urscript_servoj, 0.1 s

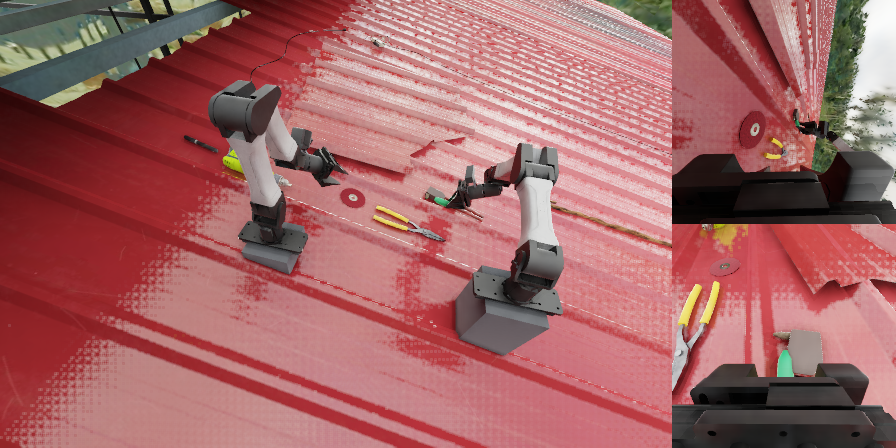R joints -2 169 119 -34 -58 -79, 496 -229 -97, 8 85 -53, 99 -14 -7, 23. L joints -2 86 20 26 31 -56, 288 199 120, 63 -54 -55, 29 -50 82, 46. Camera -421 19 717, 63 18 -75, 27 -96 0
servoj([-0.0434, 2.9516, 2.0705, -0.5988, -1.0169, -1.3839]) # right
rq_move(174) # right
servoj([-0.0433, 1.5031, 0.3456, 0.4599, 0.5372, -0.9742]) # left
rq_move(98) # left

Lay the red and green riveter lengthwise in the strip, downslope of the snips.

servoj([-0.0490, 2.8820, 2.0727, -0.5952, -1.0596, -1.3947]) # right
rq_move(254) # right
rq_move(100) # left
